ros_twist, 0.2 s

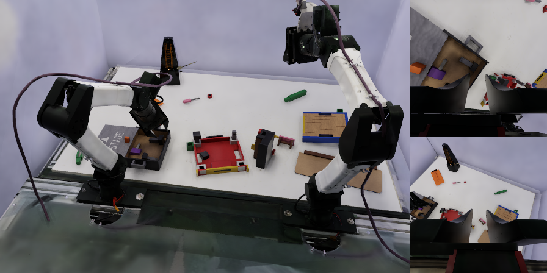R 329 -191 346, 84 39 -37, 43 -90 1, 34. L 253 218 71, 58 0 -82, 55 -74 39, 39. Camera -714 -79 863, 77 11 -63, 14 -99 0

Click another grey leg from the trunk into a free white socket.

right_twist: {linear: {x: 0.000, y: 0.000, z: 0.000}, angular: {x: 0.00, y: 0.00, z: 0.00}}
right_gripper: {position: 0.035}
left_twist: {linear: {x: 0.001, y: 0.021, z: -0.006}, angular: {x: -0.06, y: 0.41, z: 0.60}}
left_gripper: {position: 0.039}
